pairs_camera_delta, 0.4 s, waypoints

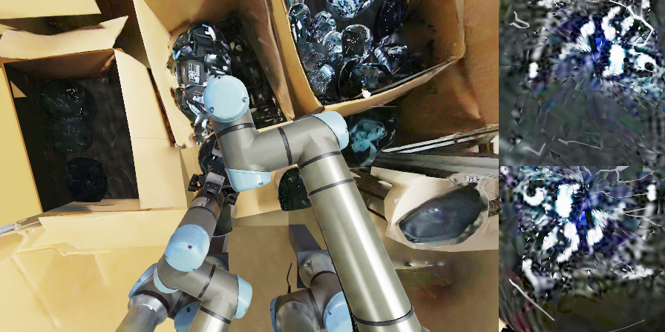R -49 -100 636, -4 3 100, -95 -32 -3, 88. L -97 38 654, 8 -41 91, 95 31 6, 88. Camera 1089, 1 13 -99

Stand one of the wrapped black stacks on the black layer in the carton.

R: position x=-1 y=+1 z=-2 rotation rx=-0.3 ry=-0.7 rz=+1.8 | L: position x=-4 y=-3 z=-3 rotation rx=+0.5 ry=+0.1 rz=+1.9
